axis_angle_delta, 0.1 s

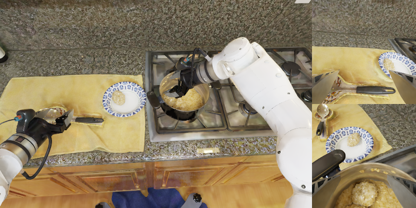R 647 -120 157, 31 62 -72, 90 -44 0, 74. L 561 275 172, 87 -25 -42, -20 -97 15, 85. Camera 171 -8 770, 54 -7 -84, -10 -99 2

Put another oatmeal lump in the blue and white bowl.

right position: -0.2 -1.2 -2.3; rotation: 0.05 -0.01 1.00 2.5; gripper: 7.4
